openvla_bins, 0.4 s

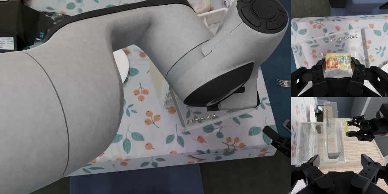R 327 75 708, -76 -65 8, 11 -25 -96, 85. L 156 -11 672, 2 30 95, -100 8 -1, 50. Camera 858, 0 -34 -94

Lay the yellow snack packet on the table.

128 128 128 128 128 128 255 87 134 126 141 142 162 150
